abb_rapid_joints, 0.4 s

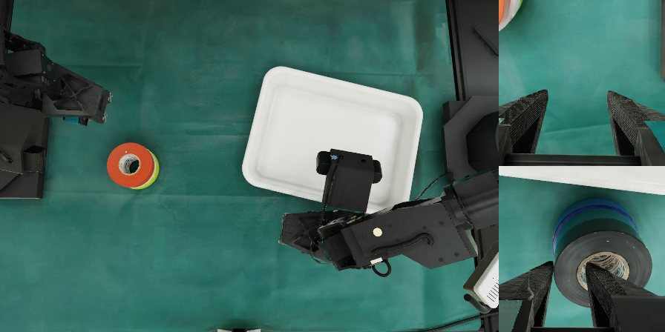R joints 25 12 23 0 55 124, -154 -136 58, 0 0 -100, -17 -99 0, 22. L joints 10 -21 50 1 61 111, 42 262 103, 0 1 -100, 19 98 1, 42. Camera -137 3 676, 16 -3 -99, 1 -100 3
T_ROB_R: MoveAbsJ [24.5,12.1,23.1,0.0,54.7,124.2], vmax, fine, tool0;
T_ROB_R: g_MoveTo 22.5;
T_ROB_L: MoveAbsJ [10.4,-21.3,49.7,0.6,61.4,111.2], vmax, fine, tool0;
T_ROB_L: g_MoveTo 42.4;

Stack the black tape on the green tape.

T_ROB_R: MoveAbsJ [24.5,12.2,23.2,0.0,54.4,124.6], vmax, fine, tool0;
T_ROB_R: g_MoveTo 36.0;
T_ROB_L: MoveAbsJ [10.1,-12.6,39.6,0.4,61.9,111.5], vmax, fine, tool0;
T_ROB_L: g_MoveTo 42.9;
